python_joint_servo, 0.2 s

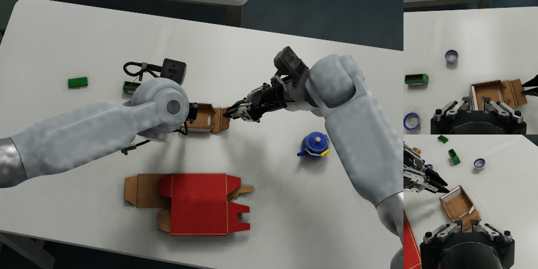R joints 6 61 -42 52 38 -38 -60, 638 -70 48, 8 64 -76, 85 -44 -29, 15. L joints -25 -68 73 -77 -139 31 -53, 635 29 51, 40 -10 -91, -18 -98 3, 21. Camera 104 -50 1204, 38 3 -92, 7 -100 0
right.servo_j([0.113, 1.061, -0.732, 0.910, 0.655, -0.670, -1.053])
right.gripper.move(0.015)
left.servo_j([-0.431, -1.186, 1.280, -1.348, -2.426, 0.546, -0.928])
left.gripper.move(0.021)

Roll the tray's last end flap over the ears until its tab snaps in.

right.servo_j([0.138, 1.002, -0.848, 0.967, 0.964, -0.726, -0.875])
right.gripper.move(0.013)
left.servo_j([-0.440, -1.120, 1.304, -1.391, -2.255, 0.640, -0.733])
left.gripper.move(0.032)
